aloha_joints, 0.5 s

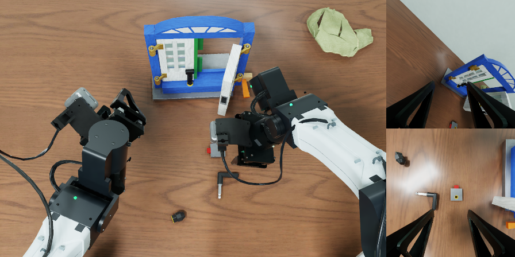R joints 24 101 61 -38 -23 -66, 291 -56 74, 2 43 -90, 100 2 3, 59. L joints -24 60 30 4 -24 -53, 336 183 210, 92 6 -39, 31 -73 61, 56. Camera 34 36 901, 34 0 -94, 0 -100 0
[-0.419, 1.042, 0.527, 0.070, -0.418, -0.926, 0.61, 0.413, 1.765, 1.069, -0.670, -0.404, -1.156, 0.65]

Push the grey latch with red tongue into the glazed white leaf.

[-0.419, 1.042, 0.527, 0.070, -0.418, -0.926, 0.61, 0.388, 1.859, 1.123, -0.648, -0.485, -1.193, 0.66]
